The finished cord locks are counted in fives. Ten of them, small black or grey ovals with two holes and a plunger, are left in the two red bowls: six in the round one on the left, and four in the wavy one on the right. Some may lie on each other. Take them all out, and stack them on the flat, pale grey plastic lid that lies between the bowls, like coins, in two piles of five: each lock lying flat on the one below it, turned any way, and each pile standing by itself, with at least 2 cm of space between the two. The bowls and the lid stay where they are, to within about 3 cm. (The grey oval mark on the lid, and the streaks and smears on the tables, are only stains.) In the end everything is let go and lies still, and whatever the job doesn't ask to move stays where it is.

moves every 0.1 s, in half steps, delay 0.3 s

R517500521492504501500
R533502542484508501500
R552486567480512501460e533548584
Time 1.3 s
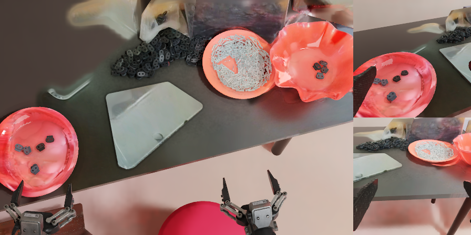C572 R534813320484530594598498518101e560784160 L423809315508527596600500492100e397779154

R559486580476514500460e541552611
R552480571482512499460
R541484557486510499460
R533494546488508501471e615476585
R527496542488504499484
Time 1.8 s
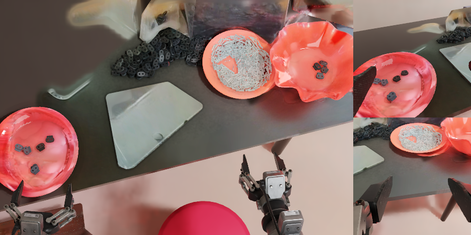C572 R544815332491548587600502509065e567791175 L423809315508527596600500492100e397779154

R530502538484504497500
R531500542484506497500e598446592
R539498551484508497500
R543500555482510499500
R546498559480510499500e565430608
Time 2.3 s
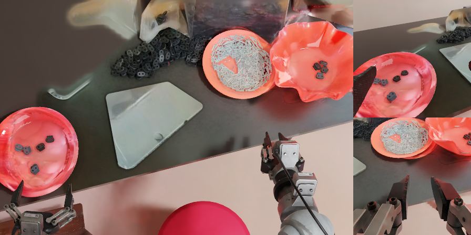C572 R552814342496559580600505501030e588787198 L423809315508527596600500492100e397779154

R548496561480510499500e557424608
R552496559482510497500
R550498559482510499500
R547502555480510499500e522428590
R551502555480512499500e519422587
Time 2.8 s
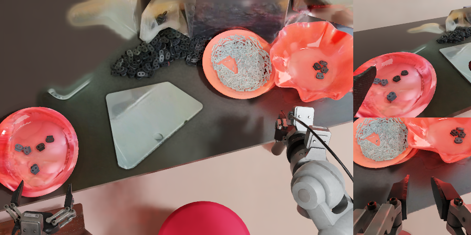C572 R562815355502573568600505491030e605771223 L423809315508527596600500492100e397779154

R549504553482510499500
R549506551484510497500
R547508547484510497500
R543510545484510499500e494428570
R537512542486508499500
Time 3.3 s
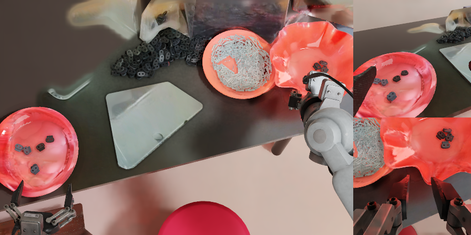C572 R571817368506584554598504483030e608755245 L423809315508527596600500492100e397779154

R540514539486508497500
R534518532486508499500
R534516532488508497500
R525508520492506498500
R514500507e495480512
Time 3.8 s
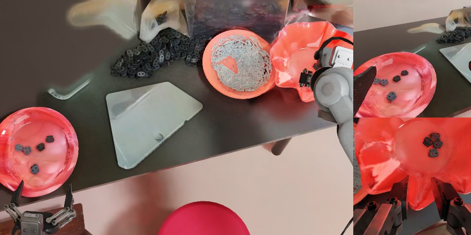C572 R579821377508591541597502475030e606740260 L423809315508527596600500492100e397779154

R508498501
hold
hold
hold
R509516509500496500500
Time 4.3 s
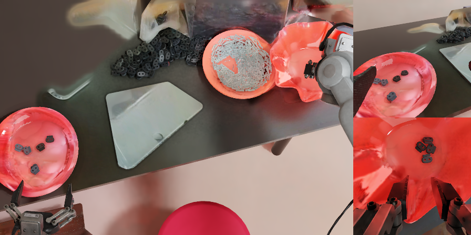C572 R582822380511593536596500473030e602733267 L423809315508527596600500492100e397779154

R517532517498490500500
R531544518496488498500
R539544522496488498500
R537542518496490496500
R535536514498492494500
R520528507
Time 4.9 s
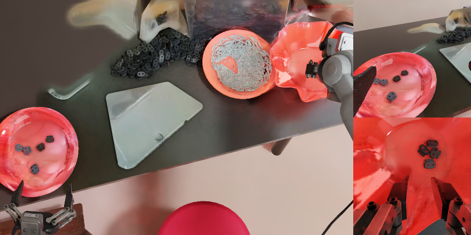C572 R584829384505593536598502480030e600729271 L423809315508527596600500492100e397779154

R512526501498498500500e481492519
R502516500e485486517
R508504501
R504498502
hold
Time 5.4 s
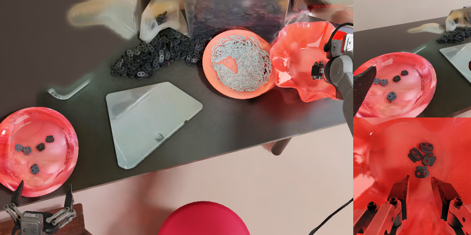C572 R588837386504594535599501485030e595726277 L423809315508527596600500492100e397779154

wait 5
R500506502
R500510506
R500512504
R504512502e483492515
R504514502e481488517
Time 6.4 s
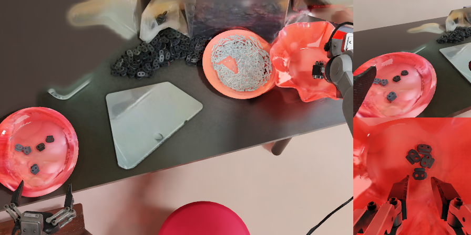C572 R589837387505594535599501486030e593725278 L423809315508527596600500492100e397779154

R508510502
R506510502
R502514502
R500514500
R502512498e485492511
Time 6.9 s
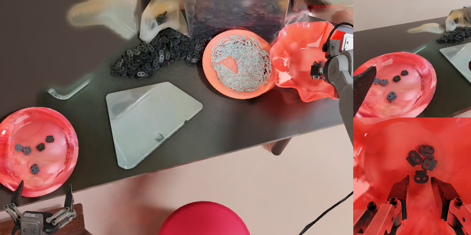C572 R589840388505594535599500486030e590725281 L423809315508527596600500492100e397779154

R502512498e483490513
R508508499
R504506500
R502506500
R500510498
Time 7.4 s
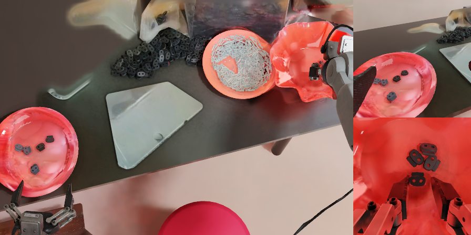C572 R589843388505594535599501486030e588724283 L423809315508527596600500492100e397779154

R500510498e487494509
R500510498e485492511
R502512494
R500500500500500500500
R500500500
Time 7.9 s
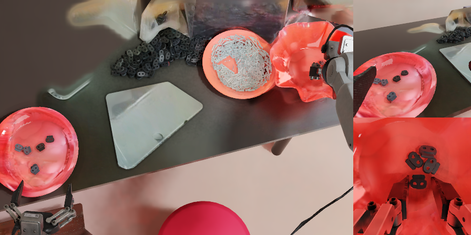C572 R589843389504593536599501485030e586724284 L423809315508527596600500492100e397779154

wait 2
R501502492498500500500
R501502488496498498500
R503502490496498498484
R504500494498500500484
R502500498500500500489
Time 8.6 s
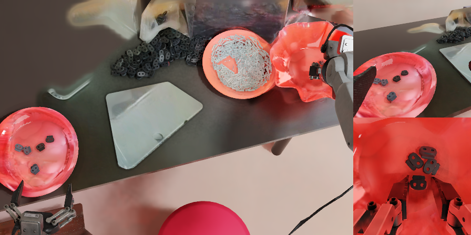C572 R589843389505593535599500486030e585723285 L423809315508527596600500492100e397779154

R502500498500500500493
R502500498500500500493
R502502498500500500494
R502488498500500500504
R500474498500500500490
R484448497500498500490
R464432492500496500504e511436489
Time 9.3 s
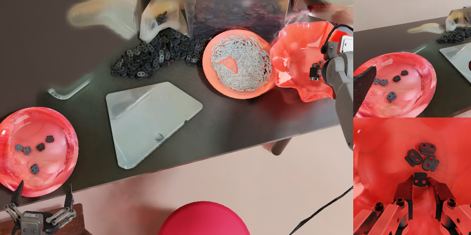C572 R589843388505594534599500486021e586722284 L423809315508527596600500492100e397779154

R431418488500492500500e511424487
R411412478500488500490
R383432473500488502490
R374452470500490502504
R362478467500488502500
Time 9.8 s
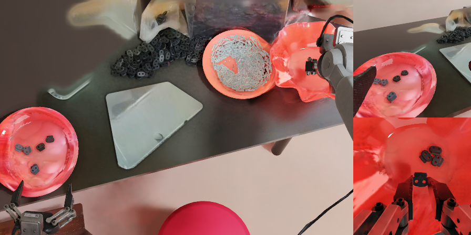C572 R581828386505594534599499489021e588711282 L423809315508527596600500492100e397779154

R360490469500486502490
R360498465498488502490
R362498465500488502504
R362500467500488500500
R364504465500488500490
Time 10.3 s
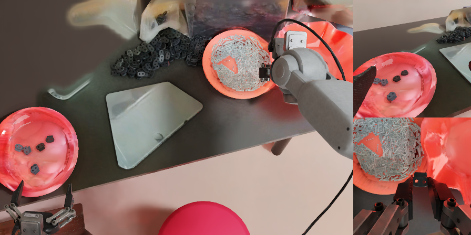C572 R551820379502594534600499498021e586702282 L423809315508527596600500492100e397779154

R364514465500488502490e464530528
R370526464498490502504e464548530
R372544466498490502500
R374554466500488502490
R394562469500490500490e446564529
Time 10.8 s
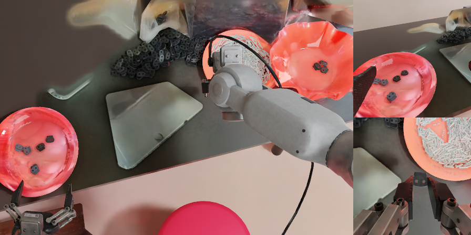C572 R518821371499594535600499506021e576704289 L423809315508527596600500492100e397779154

R409560476500492500504e452572523
R421552481498494502500
R433542486498496500490
R454528493
R468522494500498500504e488538503
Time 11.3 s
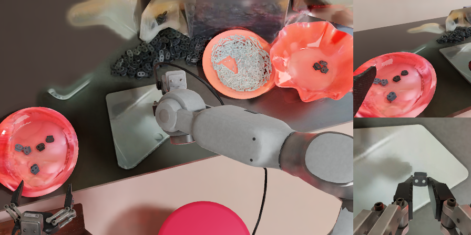C572 R491835364495594534599500515021e563717296 L423809315508527596600500492100e397779154

R486510499e502530498
R492504498500502502490
hold
R500500502500500502504
hold
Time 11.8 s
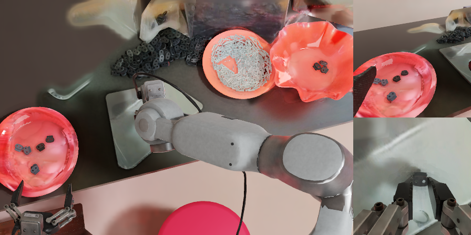C572 R481840361495594534598499518021e557724298 L423809315508527596600500492100e397779154

R500500500500500500490
hold
R498500500500500500504
hold
R498500500500500500490
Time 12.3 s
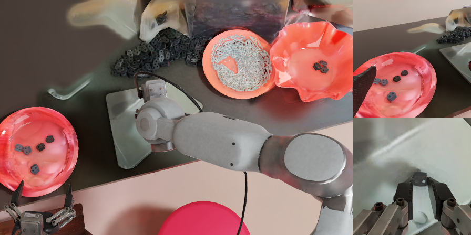C572 R482840362494594534598500517021e557725297 L423809315508527596600500492100e397779154

hold
R500500500500500500504
hold
R500500500500500500490
R500506500
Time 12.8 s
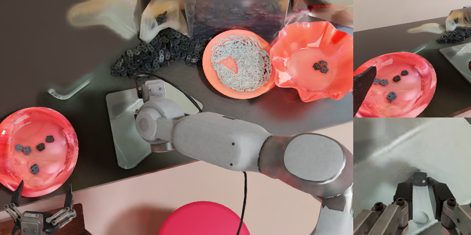C572 R481840362494594534598500517021e557725297 L423809315508527596600500492100e397779154

R500514500500500500504
R500514500
R502512500500500500490
R504506500500500500514
R504504500500500500509
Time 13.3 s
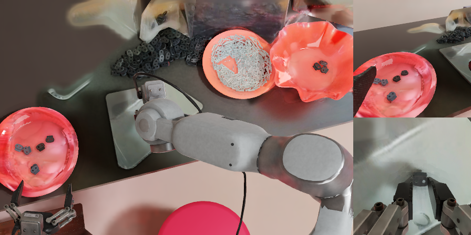C572 R481842362494594534598500517021e557725298 L423809315508527596600500492100e397779154

R502502500500500500505
hold
hold
hold
R502488500
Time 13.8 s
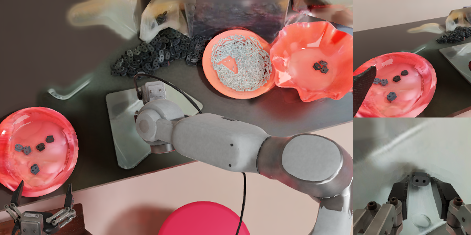C572 R481843362494594534598500517029e557726297 L423809315508527596600500492100e397779154

R502472500
R526454508500504500500e535488490
R545442515502506502500e553484485
R577434525502510504500
R594432528502510502500
R610436535504512502500
R610444533504512504500e581486459
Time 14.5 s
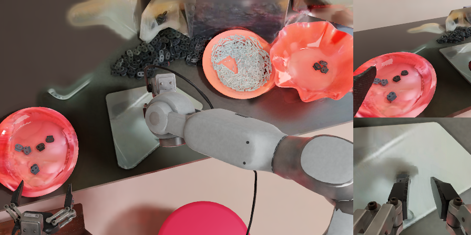C572 R487835364495594535599500514029e563723296 L423809315508527596600500492100e397779154

R616460535502512504500e575498457
R616470535502512504500
R622482538504512504500
R628488542504514504500
R632498538502514502500
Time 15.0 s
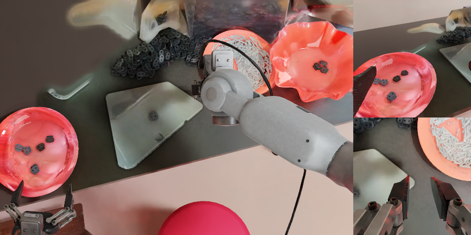C572 R518821372496593537600503503029e583718286 L423809315508527596600500492100e397779154

R630498540502514502500
R632500538502514502500
R634502538502514502500
R634516536502514502500
R632528538502514502500
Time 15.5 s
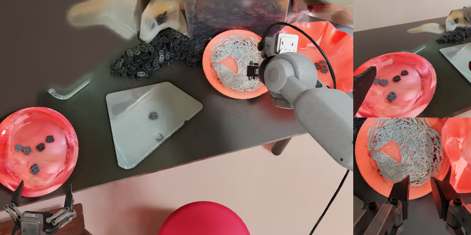C572 R549819383497592540600506493029e594718278 L423809315508527596600500492100e397779154

R618546531502514500500
R607554527502514500500
R575556519500510502500
R567550516500510500500
R547536511
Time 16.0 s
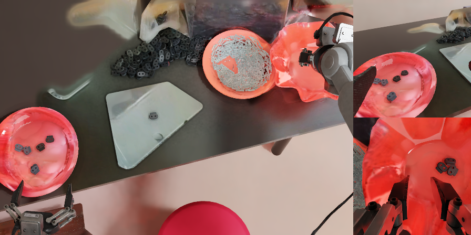C572 R579826392499591542598509482029e596722276 L423809315508527596600500492100e397779154

R534526508
R516512505e485498511
R506506500e492492507
hold
hold
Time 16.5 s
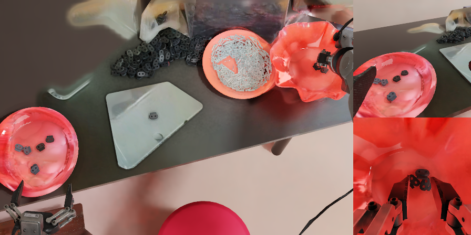C572 R591835395500591542597510477029e592728279 L423809315508527596600500492100e397779154

R498498502
R498498502
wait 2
R499514510502498504500
R499530518502494506500
R510538507
R514532499
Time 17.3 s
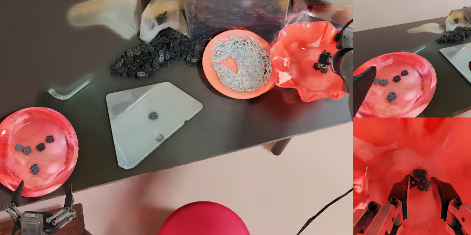C572 R592836395501591542597510477029e591727280 L423809315508527596600500492100e397779154

R510518497500502500485
R502508498500500500485
R502502498500500500490
R502500498498500500494
R502500498498500500494
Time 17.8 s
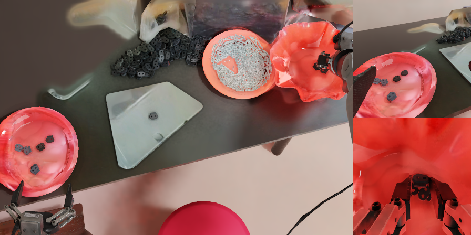C572 R592842398497590543597513480022e586733283 L423809315508527596600500492100e397779154

R502502500500500500494
R498484494500500500504
R495464488
R484466475
R468482462e538456472
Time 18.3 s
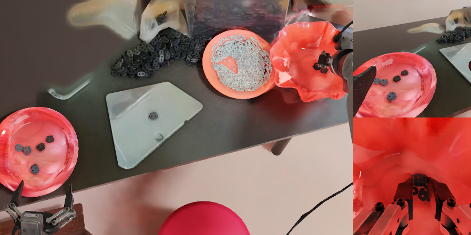C572 R592842397497590543597513480020e587732282 L423809315508527596600500492100e397779154

R463502456e529466478
R471510458
R484518471
R489524483
R495522492
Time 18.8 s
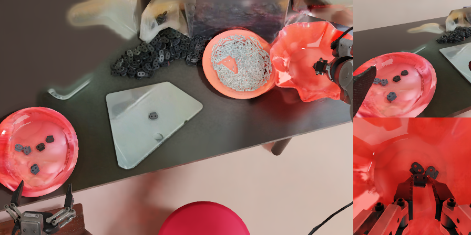C572 R588837390497590543597513479020e594724277 L423809315508527596600500492100e397779154

R496520496
R496510500500500500514
R500504500500500500509e494492508
R500502498498500500505e494492506
hold
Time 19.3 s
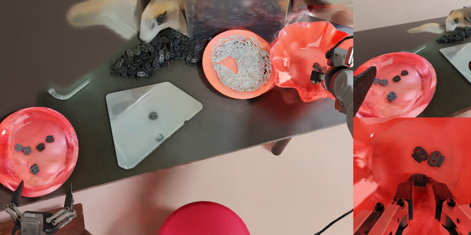C572 R586841387497590543597513480022e596725276 L423809315508527596600500492100e397779154

hold
hold
R502484500
R500472500
R500460494
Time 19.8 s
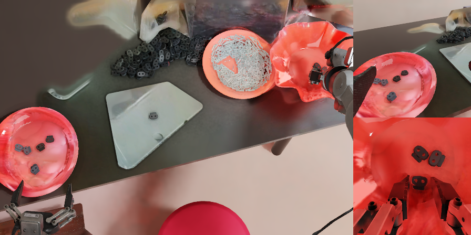C572 R586842387497590543597513480029e595724277 L423809315508527596600500492100e397779154

R499456482
R497472486
R494492496
R494502498
hold
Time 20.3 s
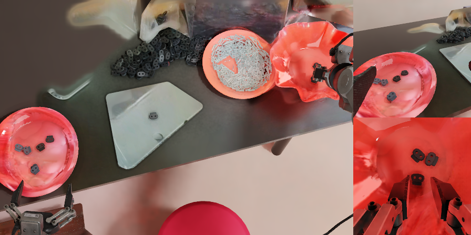C572 R587834386498590543597512479029e598720274 L423809315508527596600500492100e397779154

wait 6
R498518504492510494500
R495534510485520485500
R487538511487516485500
R497534512491514489500
R512526505496510494500
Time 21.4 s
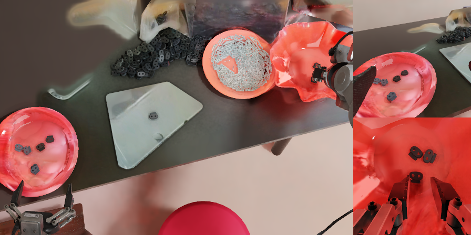C572 R587836385503592539596508474029e596720276 L423809315508527596600500492100e397779154

R508518504
R508508502500500498485
R504502502500500498485
R502500502500500500490
R504500500500500500493
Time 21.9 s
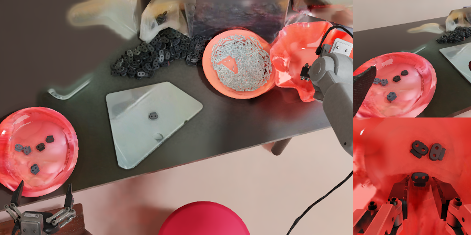C572 R585843386511594533594501466027e588725283 L423809315508527596600500492100e397779154

R504498502500500500493
R504500502502500500493
R502486502
R502472498
R482440497500498500490
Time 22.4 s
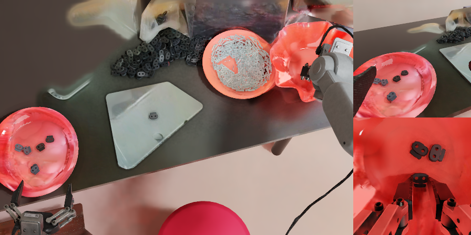C572 R585843387511594533594500467021e588725283 L423809315508527596600500492100e397779154

R462418492500494500490
R423406485502490502504
R399404476502488502500
R370432468500486504490
R358458465502486502490
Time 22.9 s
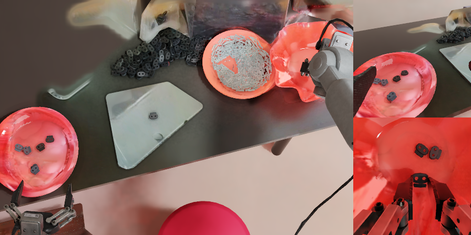C572 R583834385512594532595499468021e591719281 L423809315508527596600500492100e397779154

R354484459500486502504
R350494457500484502500e485516515
R354496459500486500490e481528519
R350500457500486504490
R350506457500486504504
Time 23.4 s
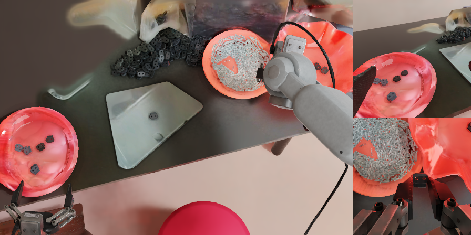C572 R551819376508594534598499478021e590710280 L423809315508527596600500492100e397779154

R360514457500488502500
R363532455500486500490e450558533
R366544458500486500490e446576531
R372560458498490504504
R386562465498490502500
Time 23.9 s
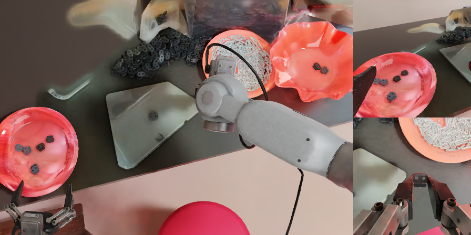C572 R516821366505593535599499489021e580716287 L423809315508527596600500492100e397779154

R415554475500492500490
R431548480500494500490e455552511
R455536487500496500504e470546504
R463524490
R482508499500500500490
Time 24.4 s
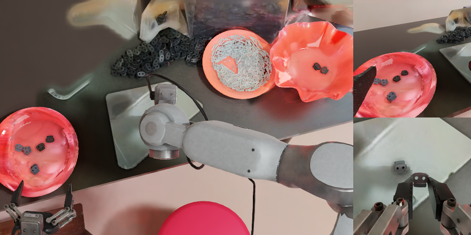C572 R487835357501594535600500498021e566730294 L423809315508527596600500492100e397779154

R494500504
R502498506500500500504
R500498504
R500498504502500502490
hold
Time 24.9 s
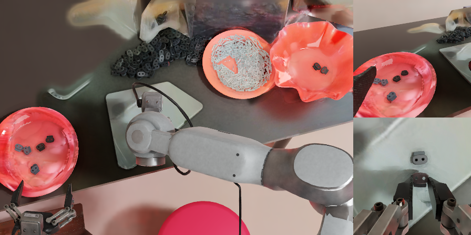C572 R481839355500594534600500500021e561735295 L423809315508527596600500492100e397779154

R502498500500500500504
hold
R498500500500500500490
R497500510
R499500520500500500504
